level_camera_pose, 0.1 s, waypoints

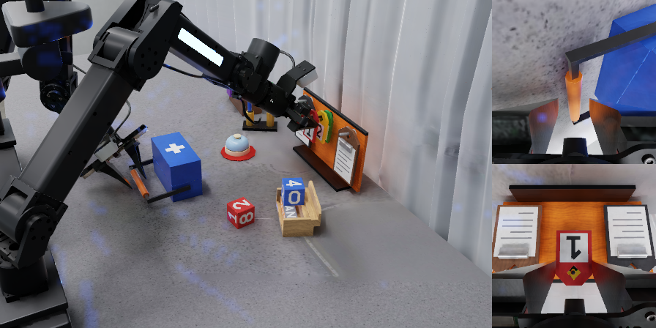R 135 479 954, 74 58 33, -41 -1 91, 43. L -233 582 876, 62 67 -41, 78 -50 37, 33. Camera 611, 0 53 85, 100 0 0
R534620489574558533459499591043 L442645469562567459578450537033

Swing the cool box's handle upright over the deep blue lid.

R534620489574558533459499591033 L443646468562567459578451538007
